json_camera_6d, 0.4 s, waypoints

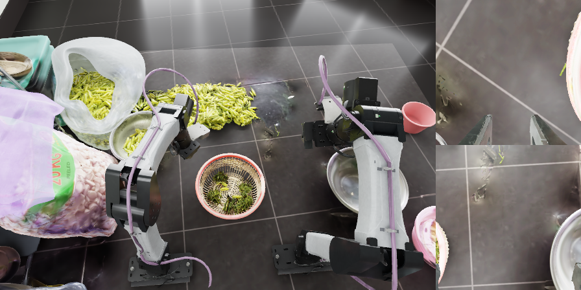R 291 -25 688, -2 7 100, 100 -8 2, 90. L -108 29 855, 7 45 89, 72 60 -36, 26. Camera 892, -2 -52 -86
{"right": {"position": [0.291, -0.025, 0.688], "rotation": [-0.083, -0.994, 0.066, 0.996, -0.081, 0.025], "gripper": 0.090}, "left": {"position": [-0.108, 0.029, 0.855], "rotation": [0.691, -0.666, 0.281, 0.719, 0.595, -0.359], "gripper": 0.026}}

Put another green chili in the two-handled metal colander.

{"right": {"position": [0.291, -0.025, 0.688], "rotation": [-0.083, -0.994, 0.066, 0.996, -0.081, 0.025], "gripper": 0.090}, "left": {"position": [-0.008, 0.096, 0.830], "rotation": [0.922, -0.367, 0.125, 0.380, 0.786, -0.488], "gripper": 0.026}}
